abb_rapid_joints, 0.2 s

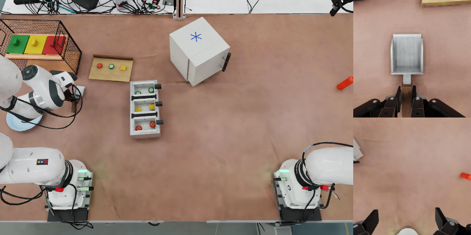R joints 1 -12 -2 -99 0 85 -5, 474 -533 502, -4 0 -100, 7 -100 0, 89. L joints 1 7 -1 -164 -22 178 32, 378 567 27, 13 -2 -99, -14 -99 0, 19. Camera -90 27 1044, 34 0 -94, 0 -100 0
T_ROB_R: MoveAbsJ [1.0,-11.6,-2.4,-98.6,0.1,84.8,-4.9], vmax, fine, tool0;
T_ROB_R: g_MoveTo 89.2;
T_ROB_L: MoveAbsJ [1.5,7.2,-0.8,-163.8,-22.4,178.4,31.8], vmax, fine, tool0;
T_ROB_L: g_MoveTo 18.6;

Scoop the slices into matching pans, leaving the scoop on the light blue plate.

T_ROB_L: MoveAbsJ [1.5,6.7,-0.8,-164.3,-22.5,178.4,31.9], vmax, fine, tool0;
T_ROB_L: g_MoveTo 0.0;
